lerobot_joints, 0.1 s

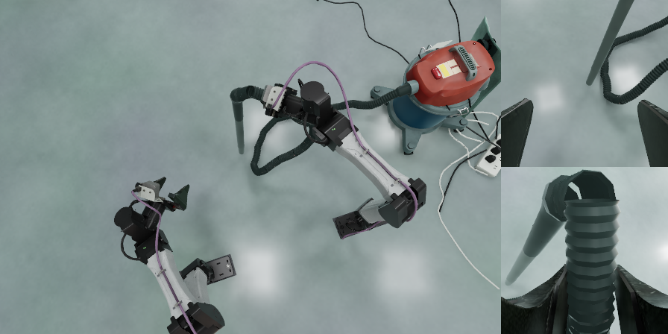R joints 21 86 84 -10 -20 -31, 427 -96 685, 73 66 -19, 66 -60 45, 36. L joints 20 56 39 -5 56 12, 304 276 557, 78 -60 -20, -59 -80 9, 87. Camera 0 -2 1499, 28 2 -96, -31 -94 -11
{"right_j1.pos": 21.5, "right_j2.pos": 85.7, "right_j3.pos": 84.4, "right_j4.pos": -10.3, "right_j5.pos": -20.3, "right_j6.pos": -31.0, "right_grip.pos": 42, "left_j1.pos": 20.2, "left_j2.pos": 55.6, "left_j3.pos": 39.1, "left_j4.pos": -4.5, "left_j5.pos": 56.1, "left_j6.pos": 12.5, "left_grip.pos": 100}

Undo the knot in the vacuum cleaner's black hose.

{"right_j1.pos": 21.2, "right_j2.pos": 84.4, "right_j3.pos": 84.9, "right_j4.pos": -5.3, "right_j5.pos": -15.9, "right_j6.pos": -32.2, "right_grip.pos": 0, "left_j1.pos": 21.1, "left_j2.pos": 54.5, "left_j3.pos": 38.5, "left_j4.pos": -1.0, "left_j5.pos": 58.8, "left_j6.pos": 11.1, "left_grip.pos": 100}
